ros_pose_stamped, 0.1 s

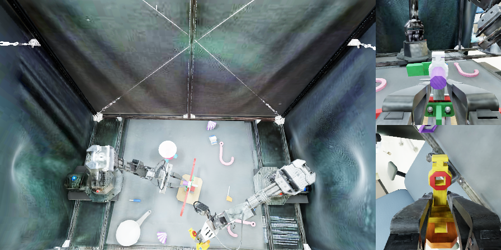R -267 -47 129, -40 58 -71, 43 -56 -70, 18. L -15 21 134, -23 -97 -1, -97 23 0, 19. Camera -219 16 1240, 44 -1 -90, 1 -100 1
right_pose: {position: {x: -0.2666, y: -0.0471, z: 0.1293}, orientation: {x: -0.878, y: -0.291, z: 0.106, w: 0.366}}
right_gripper: {position: 0.0175}
left_pose: {position: {x: -0.0147, y: 0.0211, z: 0.1340}, orientation: {x: 0.439, y: -0.560, z: 0.437, w: 0.551}}
left_gripper: {position: 0.0192}

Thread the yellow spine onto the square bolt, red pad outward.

right_pose: {position: {x: -0.2611, y: -0.0514, z: 0.1353}, orientation: {x: -0.835, y: -0.324, z: 0.071, w: 0.438}}
right_gripper: {position: 0.0000}
left_pose: {position: {x: -0.0098, y: 0.0203, z: 0.1342}, orientation: {x: 0.444, y: -0.556, z: 0.439, w: 0.549}}
left_gripper: {position: 0.0064}
